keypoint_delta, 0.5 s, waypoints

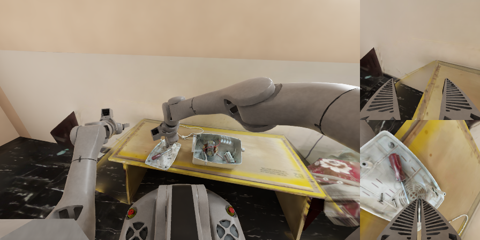R -66 560 674, -12 91 40, -39 -41 82, 5. L -365 456 730, -19 46 87, 98 0 21, 119. Base. Camera 607, 1 49 87, 100 -1 0

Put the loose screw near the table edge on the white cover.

R500503499499497504503502496 L500500500 B500500500
